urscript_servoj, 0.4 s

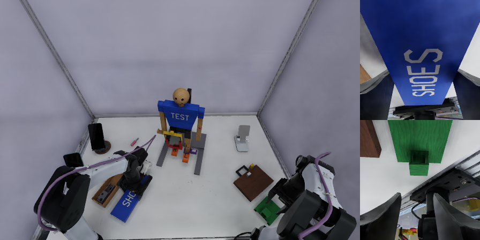R joints -41 83 59 -75 -2 14, 134 -404 101, -8 13 -99, -82 -57 -1, 46. L joints -25 99 58 -50 0 1, 225 202 24, -1 0 -100, -43 -90 0, 76. Camera -79 -18 836, 69 -1 -72, -2 -100 0
servoj([-0.7136, 1.4450, 1.0224, -1.3059, -0.0353, 0.2377]) # right
rq_move(126) # right
servoj([-0.4377, 1.7341, 1.0093, -0.8692, 0.0002, 0.0163]) # left
rq_move(41) # left

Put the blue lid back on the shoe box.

rq_move(124) # right
servoj([-0.3491, 1.6208, 1.1031, -1.0299, -0.0533, 0.1058]) # left
rq_move(55) # left
